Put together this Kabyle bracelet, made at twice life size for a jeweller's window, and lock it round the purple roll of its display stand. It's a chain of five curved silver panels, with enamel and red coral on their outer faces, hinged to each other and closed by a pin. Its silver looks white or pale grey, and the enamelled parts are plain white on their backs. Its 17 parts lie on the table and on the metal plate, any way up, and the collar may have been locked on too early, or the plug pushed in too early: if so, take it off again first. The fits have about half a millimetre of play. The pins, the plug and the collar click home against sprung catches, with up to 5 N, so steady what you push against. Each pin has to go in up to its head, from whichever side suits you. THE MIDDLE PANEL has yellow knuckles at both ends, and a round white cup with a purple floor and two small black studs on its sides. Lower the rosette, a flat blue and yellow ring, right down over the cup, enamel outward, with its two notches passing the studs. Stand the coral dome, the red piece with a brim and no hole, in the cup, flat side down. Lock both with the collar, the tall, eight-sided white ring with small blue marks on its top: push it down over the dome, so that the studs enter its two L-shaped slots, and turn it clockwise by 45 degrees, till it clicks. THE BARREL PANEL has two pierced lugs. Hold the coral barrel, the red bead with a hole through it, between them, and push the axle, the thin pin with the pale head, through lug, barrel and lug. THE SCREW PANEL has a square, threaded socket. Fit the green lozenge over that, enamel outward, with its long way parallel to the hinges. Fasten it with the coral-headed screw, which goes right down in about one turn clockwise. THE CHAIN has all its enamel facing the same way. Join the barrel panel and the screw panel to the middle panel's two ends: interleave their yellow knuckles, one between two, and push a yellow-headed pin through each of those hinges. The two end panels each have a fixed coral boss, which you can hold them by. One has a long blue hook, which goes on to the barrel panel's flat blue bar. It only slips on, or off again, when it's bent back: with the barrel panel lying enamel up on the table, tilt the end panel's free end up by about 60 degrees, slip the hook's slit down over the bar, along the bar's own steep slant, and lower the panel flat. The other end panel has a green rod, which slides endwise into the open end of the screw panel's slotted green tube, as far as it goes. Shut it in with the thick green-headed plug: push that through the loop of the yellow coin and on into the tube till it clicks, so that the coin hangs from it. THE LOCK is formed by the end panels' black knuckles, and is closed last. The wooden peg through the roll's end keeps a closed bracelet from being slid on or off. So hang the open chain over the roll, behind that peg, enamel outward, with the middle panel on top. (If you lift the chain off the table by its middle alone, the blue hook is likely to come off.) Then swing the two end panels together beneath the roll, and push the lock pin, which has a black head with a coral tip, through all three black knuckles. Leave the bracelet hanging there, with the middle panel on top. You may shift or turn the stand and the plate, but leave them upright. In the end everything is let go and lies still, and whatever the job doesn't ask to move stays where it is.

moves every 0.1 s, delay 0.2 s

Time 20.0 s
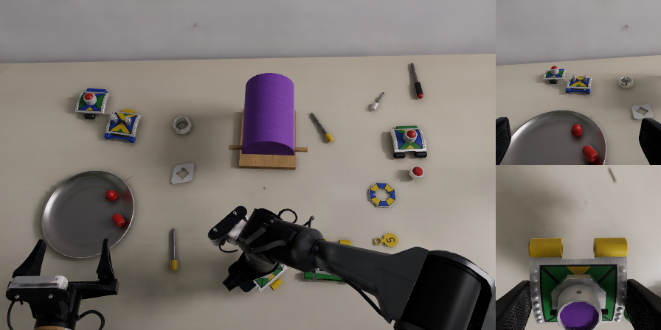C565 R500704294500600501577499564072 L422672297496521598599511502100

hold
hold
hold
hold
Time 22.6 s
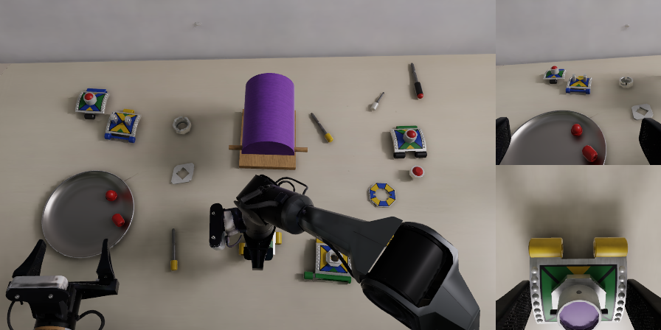C565 R499712309499600502503498600072 L422672297496521598599511502100

R505510501
R505508500
R505508500
R505508501
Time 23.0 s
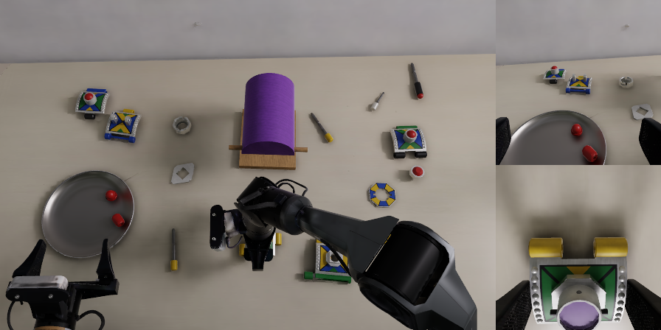C565 R499713309499600502503498600072 L422672297496521598599511502100

R505508501
R504507500
R504506500
R504506500499501499523
R504506500499501499523
R504506500499500499519
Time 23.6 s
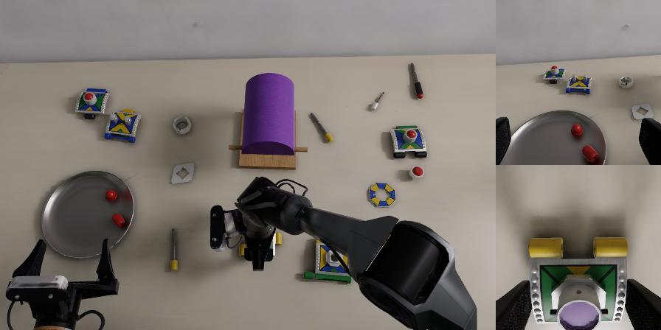C565 R499713309498600502502498600074 L422672297496521598599511502100

R501502500
R499485500
R499471500
R499459500
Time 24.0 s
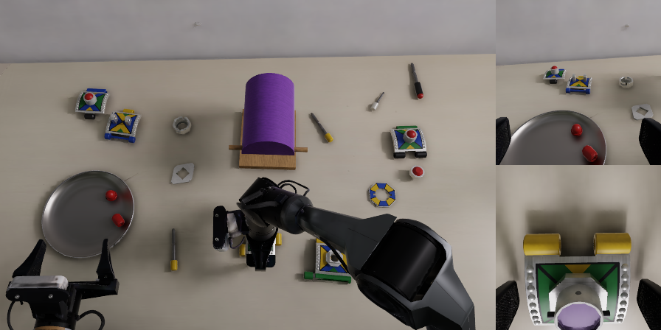C565 R500715310500600501503499600093 L422672297496521598599511502100

R498451500
R498464500
R499478500
R499489500
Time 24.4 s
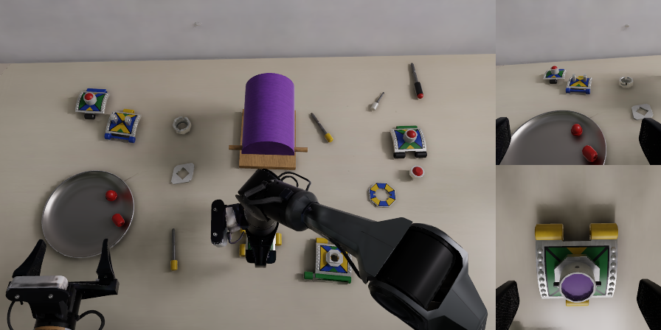C565 R500704310499600501502499600093 L422672297496521598599511502100

R499491500
R498491500
R498491501
R498493501
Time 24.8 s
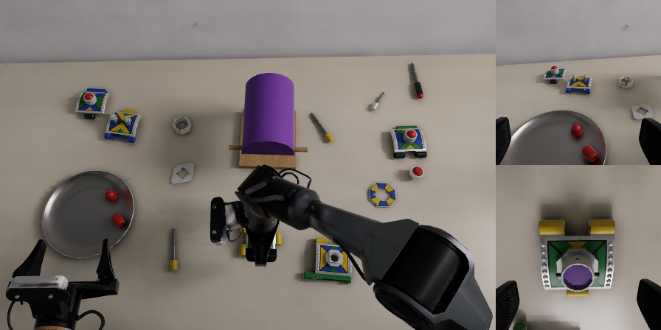C565 R500703310500600501502499600093 L422672297496521598599511502100

R499496500
R499498500
hold
hold
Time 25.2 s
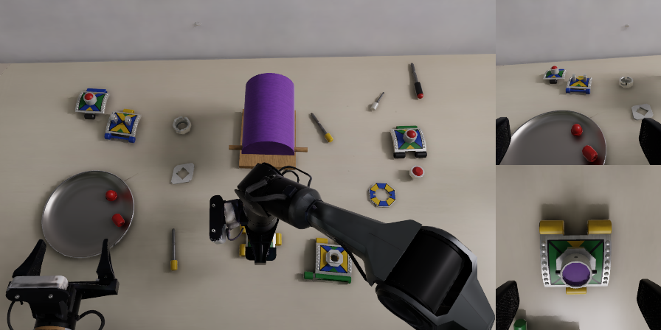C565 R500701310499600501502499600093 L422672297496521598599511502100

hold
hold
R506497506501508501487
R513493513502516503487
R519490518502523504493
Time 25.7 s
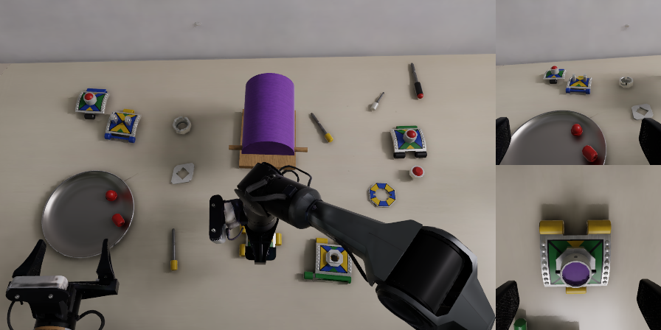C565 R500701310499600501502499600087 L422672297496521598599511502100

R523491518502526504500
R523493518502526504500
R522493517502526504500
R522493517502526504500
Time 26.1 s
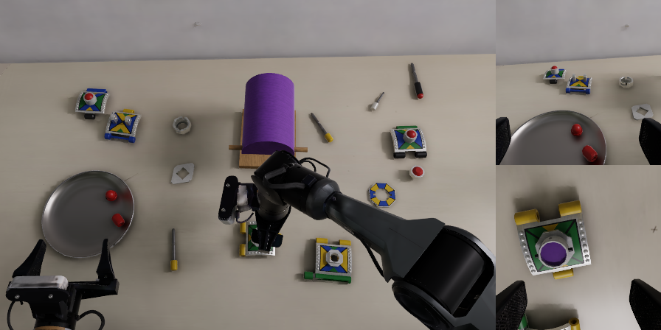C565 R506697316496600504527497596081 L422672297496521598599511502100

R523493516502526504500
R524493515502526505500
R524494515502526505500
R524494514502526505500
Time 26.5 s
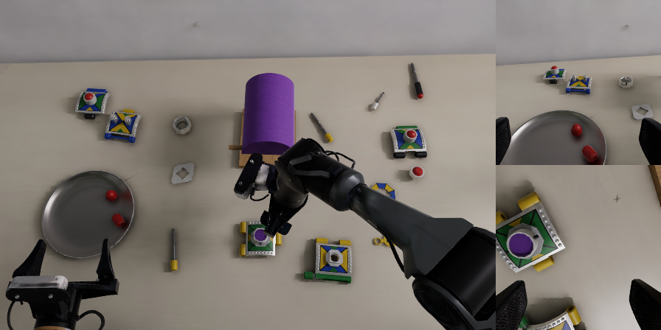C565 R514693321494599508553496585081 L422672297496521598599511502100

R524493514502526505500
R525494512502526505500
R525495511502526505500
R525497511501527505500
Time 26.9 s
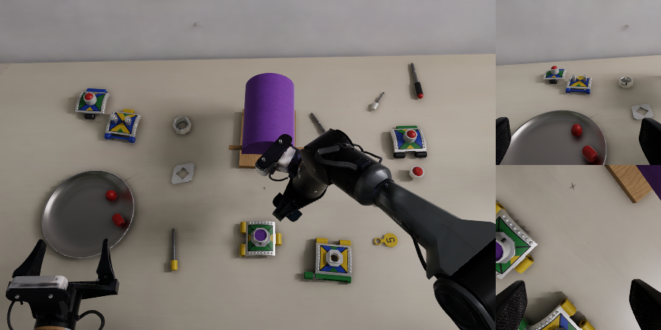C565 R522690325492599512574498567081 L422672297496521598599511502100

R525499511501527504500
R526501510500527504500
R526503510500526503500
R527505510499526503500
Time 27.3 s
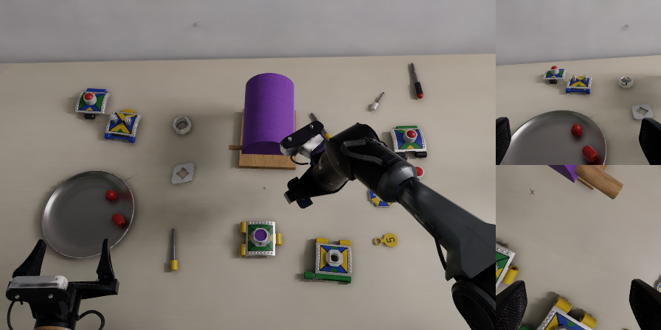C565 R530688329492598516590501543081 L422672297496521598599511502100

R527507509498526502500
R528509509497526502500
R527511509497525502500
R528515507496525501500
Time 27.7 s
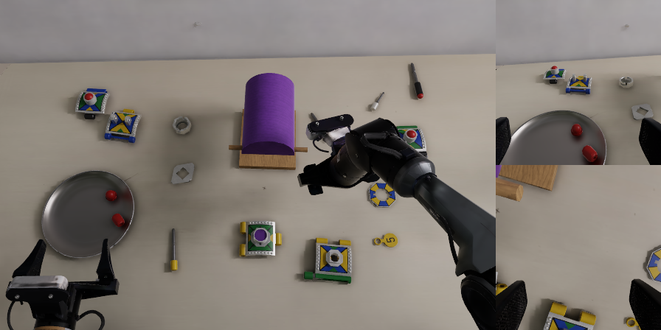C565 R538689332493598516599504516081 L422672297496521598599511502100

R527518505494525500500
R527520504494526500500
R528519503494526500500
R529518502494526500500
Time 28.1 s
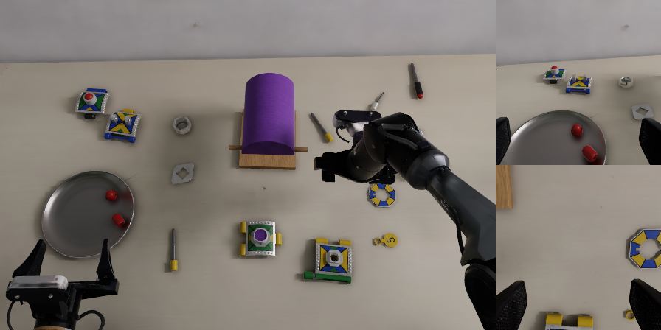C565 R546691334496599513599506489081 L422672297496521598599511502100

R529518500494526500500
R529519499493525500500
R529519498493525500500
R520515496495518499500
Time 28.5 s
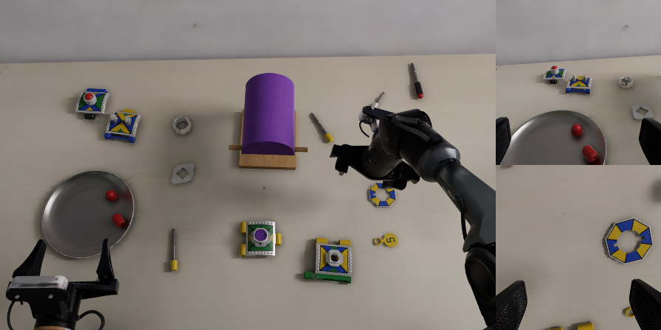C565 R555695336498599510592506462081 L422672297496521598599511502100

R517514496495516499500
R516514495495515500500
R518514495495516499500
R514512495496512499500
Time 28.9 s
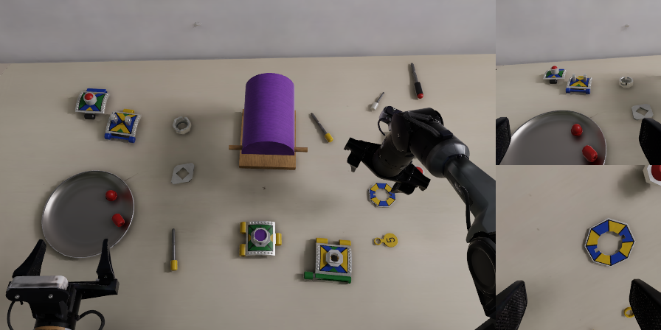C565 R560697336499600507583505445081 L422672297496521598599511502100

R511511495496510499500
R511511494496509499500
R512512494495509499500
R512512494495509499500
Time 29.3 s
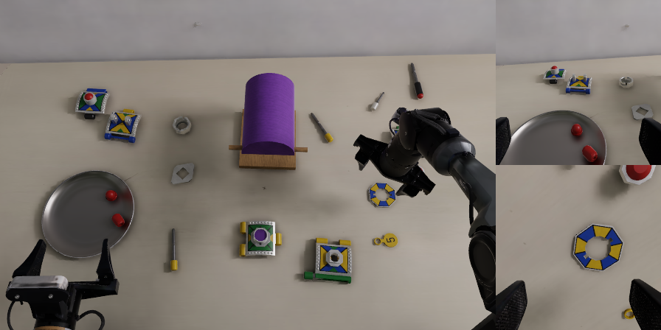C565 R564699336499600506576504435081 L422672297496521598599511502100

R512512493495509499500
R511510494496509499500
R509509495497507499500
R506508495497504499500
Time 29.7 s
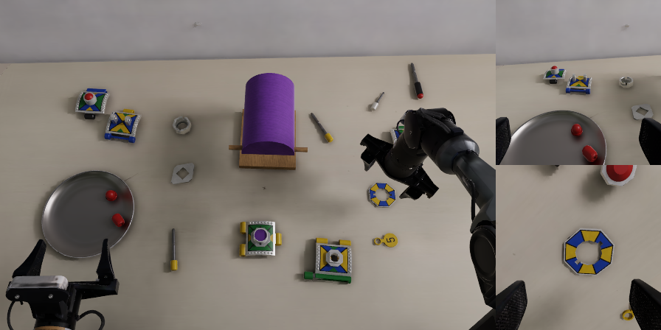C565 R567700336500600503570503429081 L422672297496521598599511502100

R504508495497502499500
R503508495497501499500
R503508495497501499500
R503507495
